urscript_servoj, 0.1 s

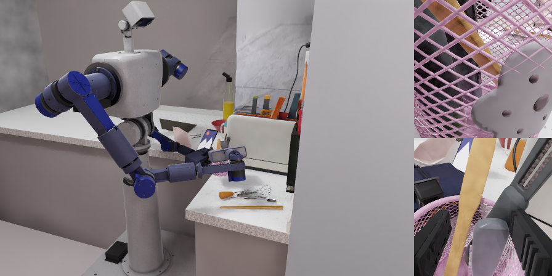R joints -60 98 57 -62 80 86 -94, 366 138 108, -45 83 -33, 86 50 11, 37. L joints 122 107 -63 -97 8 -12 19, 344 145 37, 94 -34 -8, -34 -94 1, 81. Camera 756 -1148 670, -32 88 -34, 94 34 0
servoj([-1.0451, 1.7141, 0.9926, -1.0744, 1.4038, 1.5002, -1.6457]) # right
rq_move(140) # right
servoj([2.1346, 1.8603, -1.1064, -1.6932, 0.1329, -0.2077, 0.3386]) # left
rq_move(3) # left

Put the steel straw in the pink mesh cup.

servoj([-1.0343, 1.6941, 1.0045, -1.0988, 1.4151, 1.5248, -1.6321]) # right
rq_move(144) # right
rq_move(25) # left
